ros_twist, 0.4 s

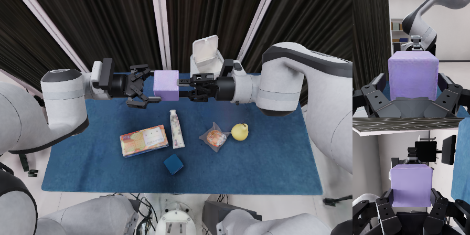R 409 24 352, -9 100 0, 0 0 -100, 60. L 415 92 350, 9 -100 0, -100 -9 0, 85. Camera 116 -1 863, 36 6 -93, 10 -99 -2

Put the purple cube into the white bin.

right_twist: {linear: {x: 0.026, y: -0.047, z: -0.004}, angular: {x: -0.09, y: -0.03, z: 0.00}}
right_gripper: {position: 0.020}
left_twist: {linear: {x: -0.012, y: 0.060, z: -0.003}, angular: {x: 0.04, y: -0.01, z: -0.01}}
left_gripper: {position: 0.085}
